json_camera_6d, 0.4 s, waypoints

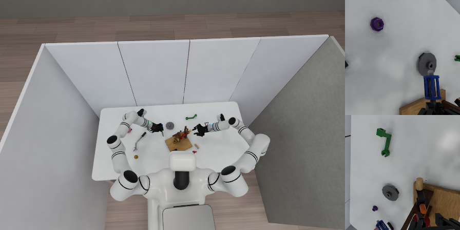R 162 120 1314, -65 22 73, 37 93 5, 24. L -83 111 1355, 55 32 78, 77 -56 -31, 9. Camera 1356, 1 -48 -88
{"right": {"position": [0.162, 0.120, 1.314], "rotation": [0.660, -0.305, 0.686, 0.373, 0.926, 0.053], "gripper": 0.024}, "left": {"position": [-0.083, 0.111, 1.355], "rotation": [-0.333, -0.767, 0.548, 0.769, -0.558, -0.314], "gripper": 0.009}}

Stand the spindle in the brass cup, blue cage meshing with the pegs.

{"right": {"position": [0.162, 0.120, 1.314], "rotation": [0.661, -0.305, 0.685, 0.373, 0.927, 0.053], "gripper": 0.024}, "left": {"position": [-0.068, 0.133, 1.348], "rotation": [-0.516, -0.444, 0.733, 0.465, -0.864, -0.196], "gripper": 0.000}}
